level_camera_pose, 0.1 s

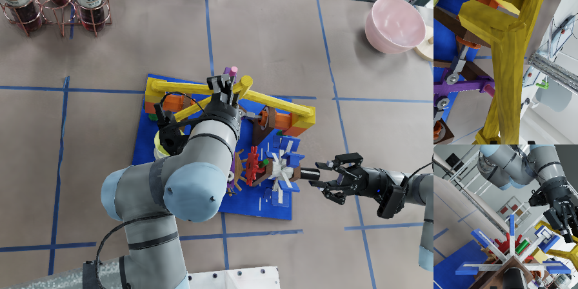R 400 724 208, -100 0 9, 6 -71 70, 46. L 153 584 336, 31 49 82, -42 -70 58, 35. Camera 850, 19 92 34, 98 -20 0
R600681302400500509506429570046 L538646334531549582458430558035

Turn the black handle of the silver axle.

R595681302400500509506430571046 L533639323531549582458430558036
